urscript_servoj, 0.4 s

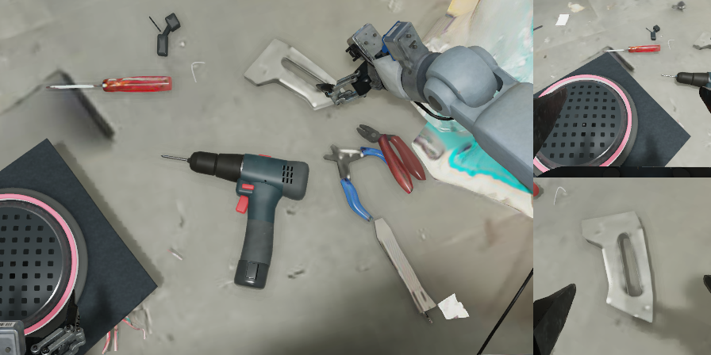R joints -37 53 -17 71 41 -30 -11, 574 -176 123, 51 38 -77, 52 -85 -8, 101. L joints 121 -73 -72 -137 -24 29 32, 301 334 386, 80 -20 -57, -26 -97 -3, 101. Camera 141 76 1336, 22 -7 -97, -28 -96 0
servoj([-0.6471, 0.9253, -0.3022, 1.2457, 0.7211, -0.5227, -0.2002]) # right
rq_move(0) # right
servoj([2.1076, -1.2801, -1.2607, -2.3830, -0.4126, 0.4993, 0.5632]) # left
rq_move(0) # left

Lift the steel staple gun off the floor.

servoj([-0.5489, 0.9992, -0.4055, 1.1370, 0.6767, -0.5611, -0.2043]) # right
